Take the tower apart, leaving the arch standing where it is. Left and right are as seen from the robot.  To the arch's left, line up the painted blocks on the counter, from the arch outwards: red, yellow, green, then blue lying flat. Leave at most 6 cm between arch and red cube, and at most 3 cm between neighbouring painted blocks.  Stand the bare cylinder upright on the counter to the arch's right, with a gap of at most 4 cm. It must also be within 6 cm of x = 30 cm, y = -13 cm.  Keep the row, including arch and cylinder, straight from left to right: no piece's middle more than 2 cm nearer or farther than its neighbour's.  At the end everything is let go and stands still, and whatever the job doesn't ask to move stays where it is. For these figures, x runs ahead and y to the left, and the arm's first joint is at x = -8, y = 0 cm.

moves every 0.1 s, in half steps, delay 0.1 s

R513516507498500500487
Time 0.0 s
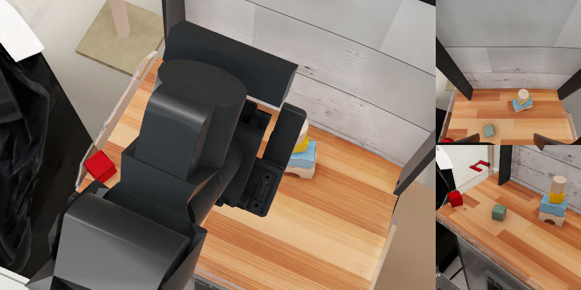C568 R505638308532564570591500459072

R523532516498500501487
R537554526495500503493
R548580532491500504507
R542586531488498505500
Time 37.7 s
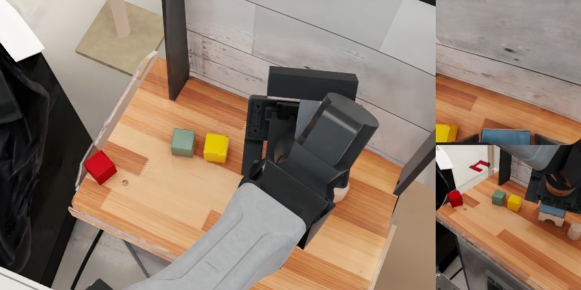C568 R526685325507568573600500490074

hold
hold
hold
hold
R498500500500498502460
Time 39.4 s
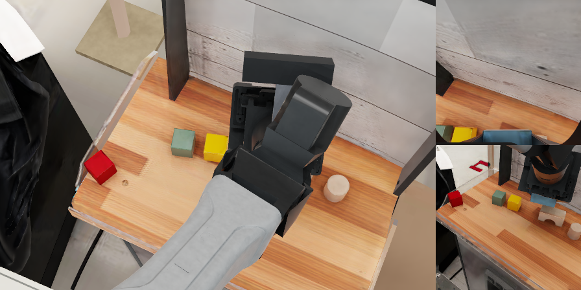C568 R517680327504568573600501493057

R423486495498512500490
R420486499500512498490
R420484499500512498490
R424484500502514499490
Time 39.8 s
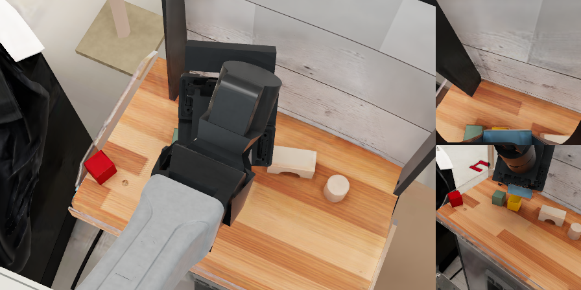C568 R502678329504570572600501494057

R427484502503514497490
R427488502503514497490
R427490504503514497490
R428496507505514497490
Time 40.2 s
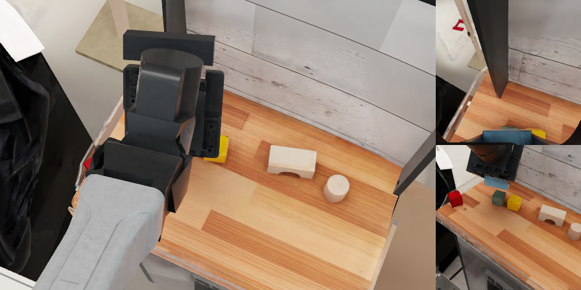C568 R487677331504570571600501494057

R432502510505516497490
R437504511505516497490
R466526512504516499490
R495546513504516499490
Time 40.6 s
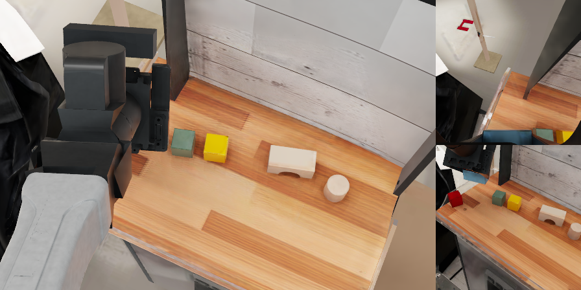C568 R473677333505570571600500493057

R515550508502514499490
R525548500503512497490
R528534503505510497490
R532524506507508498490
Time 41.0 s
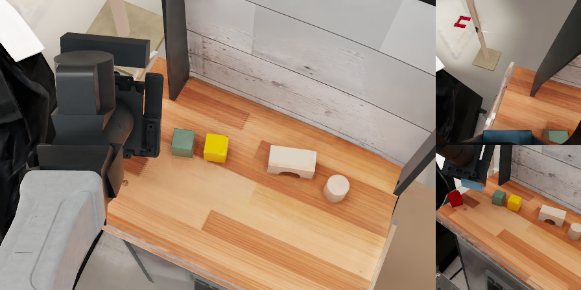C568 R472685333507571570600500490057

R528522505507508498490
R520522501505506497490
R513524499
R511522499
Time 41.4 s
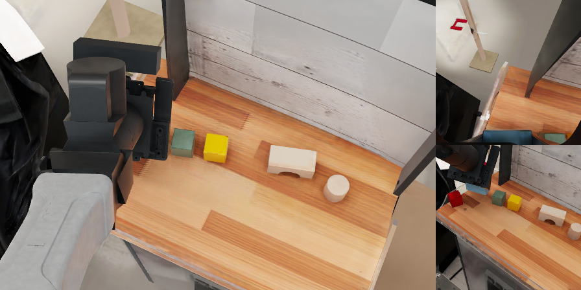C568 R474688334508570571599500488057

R511522497
R511522497
R511520497
R511516497
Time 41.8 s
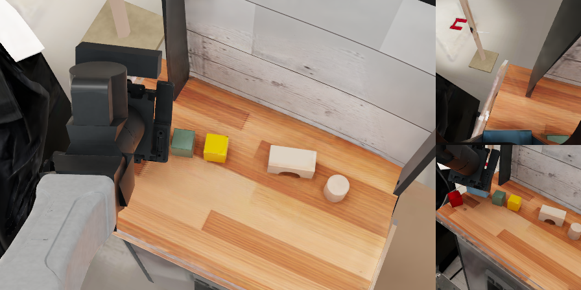C568 R474690334508569571599501488057

R512510495
R512508495
R510508494
R510506494
